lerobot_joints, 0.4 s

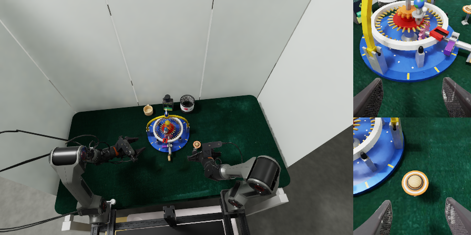R joints 53 83 -13 71 -35 -30, 245 -186 100, 74 8 -67, 8 -100 -4, 57. L joints -1 107 -27 65 -57 -14, 303 133 102, 47 -75 -46, -85 -53 -1, 63. Camera -141 -42 1051, 53 -3 -85, -8 -100 -1
{"right_j1.pos": 53.1, "right_j2.pos": 83.2, "right_j3.pos": -12.6, "right_j4.pos": 71.0, "right_j5.pos": -35.4, "right_j6.pos": -29.9, "right_grip.pos": 57, "left_j1.pos": -1.0, "left_j2.pos": 107.4, "left_j3.pos": -27.1, "left_j4.pos": 65.4, "left_j5.pos": -56.9, "left_j6.pos": -13.8, "left_grip.pos": 64}

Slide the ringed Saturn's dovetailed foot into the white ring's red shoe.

{"right_j1.pos": 53.4, "right_j2.pos": 91.6, "right_j3.pos": -13.1, "right_j4.pos": 63.5, "right_j5.pos": -40.2, "right_j6.pos": -20.8, "right_grip.pos": 59, "left_j1.pos": -0.7, "left_j2.pos": 107.4, "left_j3.pos": -27.7, "left_j4.pos": 67.2, "left_j5.pos": -59.1, "left_j6.pos": -14.6, "left_grip.pos": 65}
